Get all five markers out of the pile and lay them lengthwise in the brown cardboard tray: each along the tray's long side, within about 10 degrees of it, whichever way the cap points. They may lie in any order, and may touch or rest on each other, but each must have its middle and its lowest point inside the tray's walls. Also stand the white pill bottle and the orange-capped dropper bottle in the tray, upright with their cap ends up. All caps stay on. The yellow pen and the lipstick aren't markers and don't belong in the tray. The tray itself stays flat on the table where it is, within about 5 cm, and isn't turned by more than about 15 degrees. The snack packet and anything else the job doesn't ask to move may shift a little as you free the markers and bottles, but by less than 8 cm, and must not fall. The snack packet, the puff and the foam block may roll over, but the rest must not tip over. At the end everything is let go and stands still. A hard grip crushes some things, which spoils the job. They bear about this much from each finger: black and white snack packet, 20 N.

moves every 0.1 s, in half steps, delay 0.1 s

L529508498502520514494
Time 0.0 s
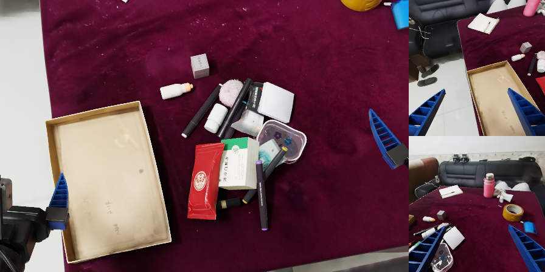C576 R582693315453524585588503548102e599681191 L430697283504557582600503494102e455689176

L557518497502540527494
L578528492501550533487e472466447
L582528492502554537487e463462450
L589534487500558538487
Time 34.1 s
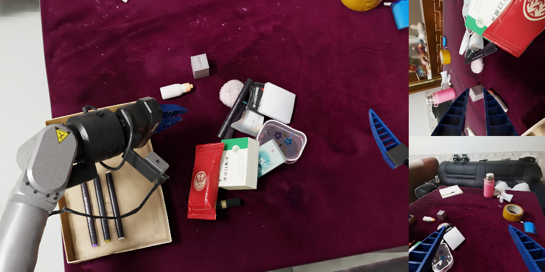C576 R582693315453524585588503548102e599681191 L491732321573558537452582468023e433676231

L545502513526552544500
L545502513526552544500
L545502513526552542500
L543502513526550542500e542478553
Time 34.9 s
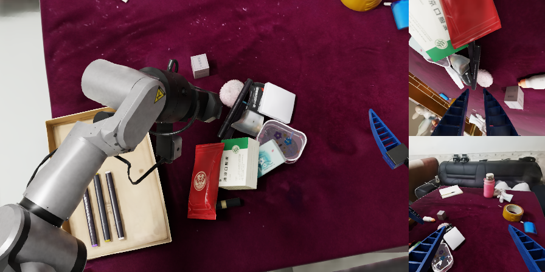C576 R582693315453524585588503548102e599681191 L507734325546587520417535543023e445665253

L510498502503508505500
hold
hold
hold
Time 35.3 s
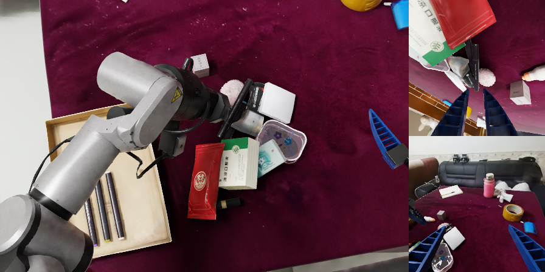C576 R582693315453524585588503548102e599681191 L509734326543588520418529549023e449664255

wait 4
L514524504
L527550510500502500500
L535562511
L532562513
L527550510
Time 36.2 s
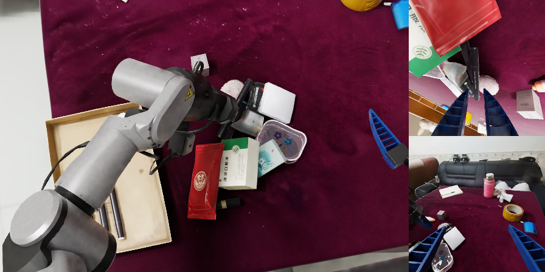C576 R582693315453524585588503548102e599681191 L514744328543588519419529551023e457666257

L519538507
L513526508
L511518508
L507508507
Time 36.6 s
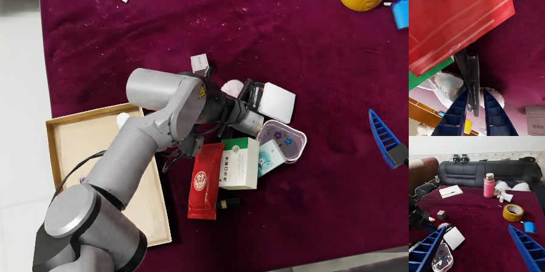C576 R582693315453524585588503548102e599681191 L518751329543589519419528551023e466666258

L503502505
L501500504500500500494
L502498502500500500494
L502496502500500500489
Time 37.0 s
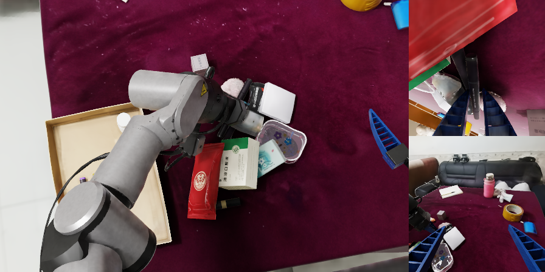C576 R582693315453524585588503548102e599681191 L518753330542589519418528551019e469666259

L500498502500500500490
L498500502500498500492
L502500500500500498495
L500500500500500500495
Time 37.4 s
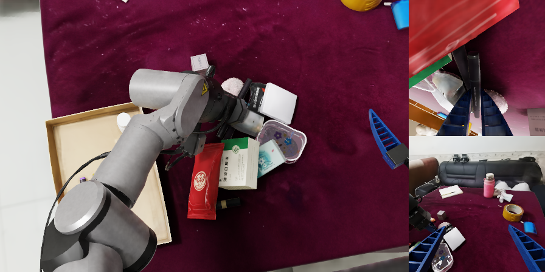C576 R582693315453524585588503548102e599681191 L519752330543589519419528551014e469665259

L496484501500498500504
L496466501
L488450496
L485438490
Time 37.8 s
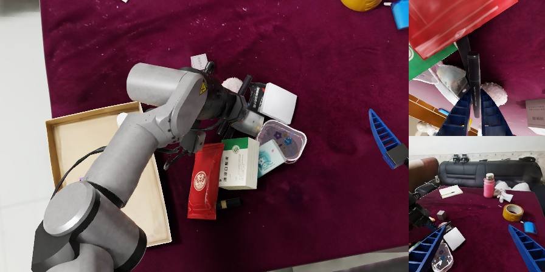C576 R582693315453524585588503548102e599681191 L518747330543588519418529550014e464665259

L485448492e447482500
L489464492e463482502
L492482497
L498494500
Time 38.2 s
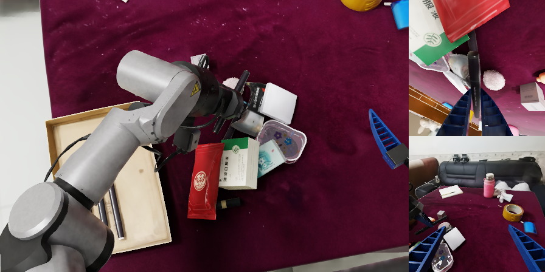C576 R582693315453524585588503548102e599681191 L516738329543588519418529550014e455663258

hold
hold
L475502476497492504500
L452502454497482510500
L424508428494472513500
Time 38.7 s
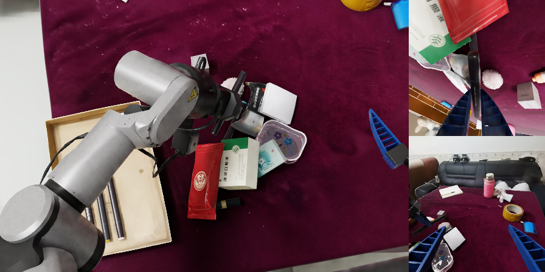C576 R582693315453524585588503548102e599681191 L513737326540589521415528545014e450663256

L412508414494468515500
L403510406491466517500
L405508405491466517500
L405506407493466517500
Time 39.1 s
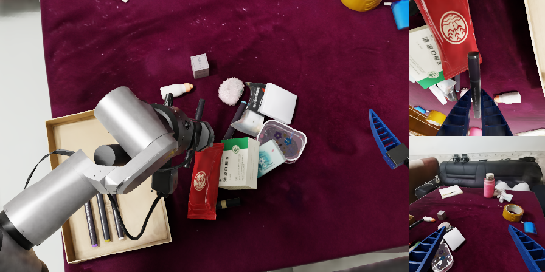C576 R582693315453524585588503548102e599681191 L494738309524594524404519520014e433663245

L405506407494466515500
L405506407492464515500
L403506406491464517500
L412516416494466515500
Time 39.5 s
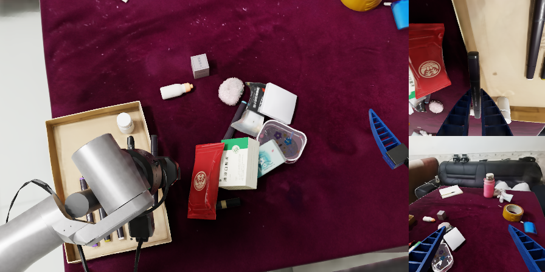C576 R582693315453524585588503548102e599681191 L474739290506597523401508493014e421662233

L419528421494468513500
L455548453495482507500e486496474
L485564481e505508497
L496550497
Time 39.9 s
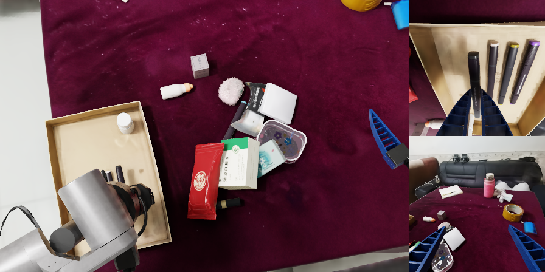C576 R582693315453524585588503548102e599681191 L461746279495598520403500475014e416661224

L501532496
L503518496500500500514
L503510496500500500510
L500504498500500500505e499494508
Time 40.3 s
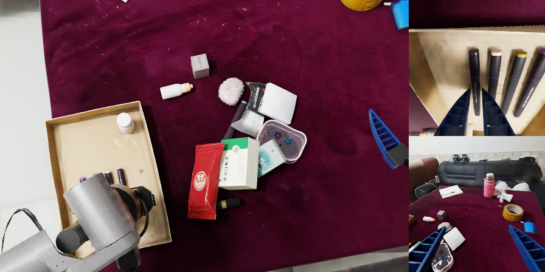C576 R582693315453524585588503548102e599681191 L461752278495598520403500476021e417663224

Le499492508
hold
hold
hold
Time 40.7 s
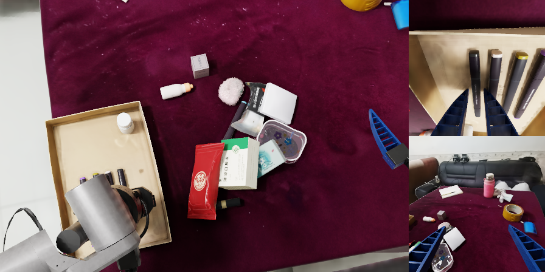C576 R582693315453524585588503548102e599681191 L461752278495598520403500476024e417662225

L500474500
L500446500
L523428524500510498500
L543428539501518496500
L575450564501526492500
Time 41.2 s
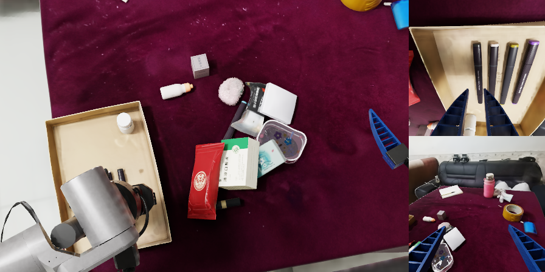C576 R582693315453524585588503548102e599681191 L464742279496598518402500480024e416658229

L594478575499534492500e547490586
L601488582499536492500e559488590
L599490582499538492500
L601490580499536492500
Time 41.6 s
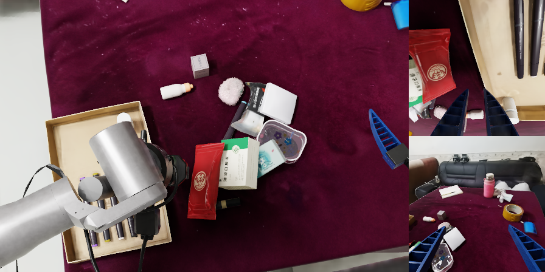C576 R582693315453524585588503548102e599681191 L483737294507598517400506505024e426656244

L599490578499536492500
L598490576499534492500
L594492573499532492500
L572492558499524494500
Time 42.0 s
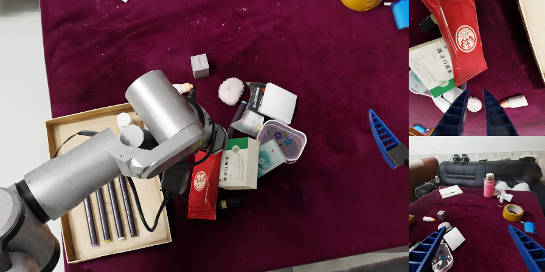C576 R582693315453524585588503548102e599681191 L503736309517598512406513531024e442656257

L550492542499516496500
L523494522500506498500
L509494509
L499498504
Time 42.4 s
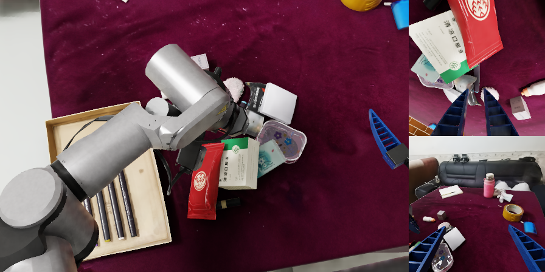C576 R582693315453524585588503548102e599681191 L512735316521597509410516540024e453655262

hold
hold
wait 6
L506528503500504500500
L512554504
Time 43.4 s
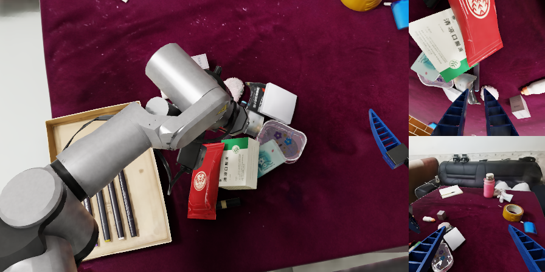C576 R582693315453524585588503548102e599681191 L512736317521597510410515541024e454656262

L516570498498504500500
L516572500
L512560500
L510546498
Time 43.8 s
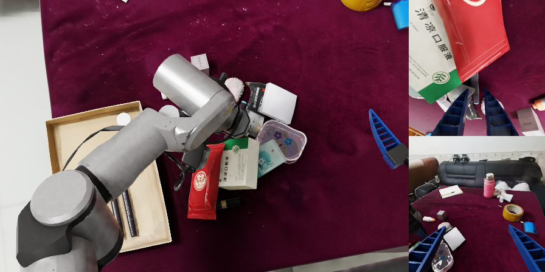C576 R582693315453524585588503548102e599681191 L514748319522597510411515543024e462660261

L509532497
L507524495
L505516497
L505510495
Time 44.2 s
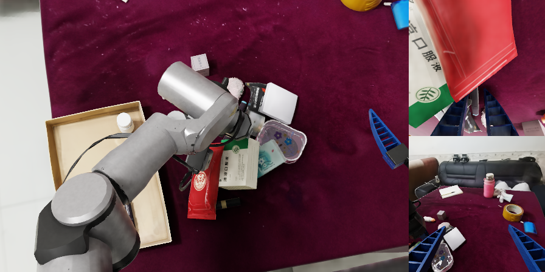C576 R582693315453524585588503548102e599681191 L515754319521597510411515543024e467662261

L505504495500500500494
L503504496500500500494
L503504496498502500488
L501502496498500500490
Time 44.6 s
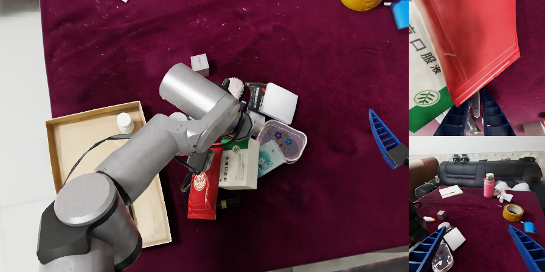C576 R582693315453524585588503548102e599681191 L516755319521597510411515543016e467663261

L505500497500500500492
L500500498500502500495
L498502498498500500495
L489496504502504498504
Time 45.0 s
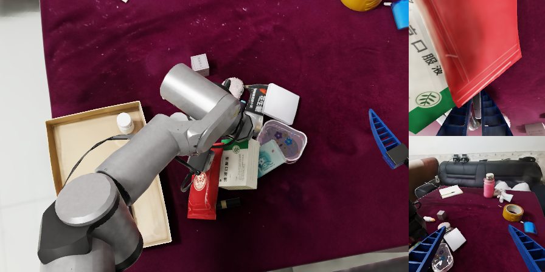C576 R582693315453524585588503548102e599681191 L516755319521597509411515543014e467663261

L484490512507510497500
L485482516515506492500
L498474516524502486500
L507470523522502487500
